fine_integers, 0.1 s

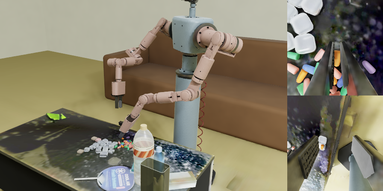R 453 -215 147, 10 24 -97, -65 -72 -24, 49. L 511 48 40, 36 -33 -87, -67 -74 0, 7. Camera 939 1679 943, -32 -88 -34, -94 34 0
45348,-21492,14704,-26938,10248,-93,4910,51074,4832,4041,26836,-10313,7020,738

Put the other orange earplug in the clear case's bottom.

45351,-21492,14696,-26933,10261,-96,4984,49998,1944,6409,26483,-10823,7067,680
